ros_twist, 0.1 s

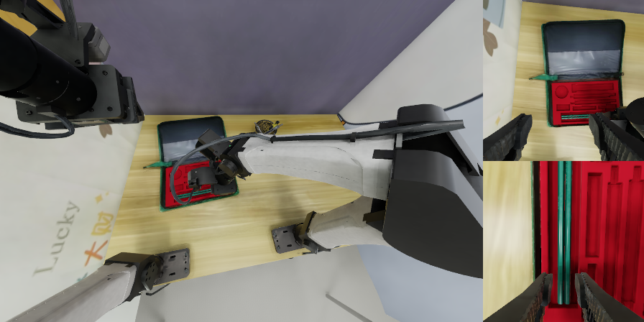R 202 35 45, -2 33 -94, 100 4 -1, 20. L 276 180 317, 46 1 -89, 1 -100 -1, 50. Camera 53 13 518, 44 -17 -88, -18 -98 9

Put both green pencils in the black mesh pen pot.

right_twist: {linear: {x: -0.003, y: 0.000, z: -0.027}, angular: {x: 0.00, y: 0.00, z: 0.00}}
right_gripper: {position: 0.020}
left_twist: {linear: {x: 0.000, y: 0.000, z: 0.000}, angular: {x: 0.00, y: 0.00, z: 0.00}}
left_gripper: {position: 0.050}
